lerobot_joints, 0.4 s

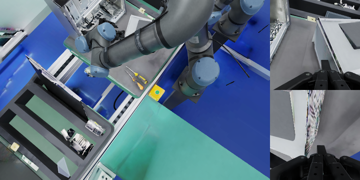R joints -32 -99 -142 1 104 121, 309 135 185, 5 54 -84, -86 -40 -31, 0. L joints -55 -114 -109 -89 53 128, 487 219 173, -9 -79 -60, -97 -7 24, 0. Camera 100 626 1044, 15 -19 -97, -81 -58 -1
{"right_j1.pos": -32.2, "right_j2.pos": -98.7, "right_j3.pos": -141.7, "right_j4.pos": 0.6, "right_j5.pos": 103.9, "right_j6.pos": 121.3, "right_grip.pos": 1, "left_j1.pos": -54.7, "left_j2.pos": -113.9, "left_j3.pos": -109.0, "left_j4.pos": -89.0, "left_j5.pos": 53.2, "left_j6.pos": 128.0, "left_grip.pos": 0}

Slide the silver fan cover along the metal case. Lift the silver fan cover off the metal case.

{"right_j1.pos": -33.7, "right_j2.pos": -100.8, "right_j3.pos": -140.1, "right_j4.pos": 0.8, "right_j5.pos": 104.7, "right_j6.pos": 120.1, "right_grip.pos": 0, "left_j1.pos": -54.6, "left_j2.pos": -113.0, "left_j3.pos": -111.5, "left_j4.pos": -87.5, "left_j5.pos": 53.2, "left_j6.pos": 128.1, "left_grip.pos": 0}
